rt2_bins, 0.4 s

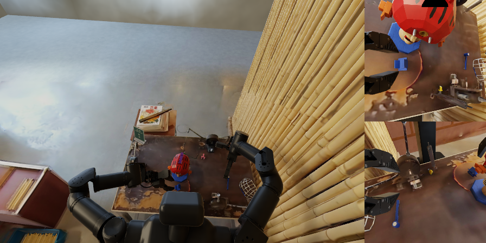R 406 -295 156, -57 19 -80, 72 -34 -60, 51. L 358 62 82, 19 -54 -82, -98 -12 -14, 44. Camera -99 -3 1261, 66 1 -75, 5 -100 2

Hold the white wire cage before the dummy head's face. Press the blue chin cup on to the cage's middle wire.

0 123 101 126 93 112 172 135 126 124 125 119 154 122 148
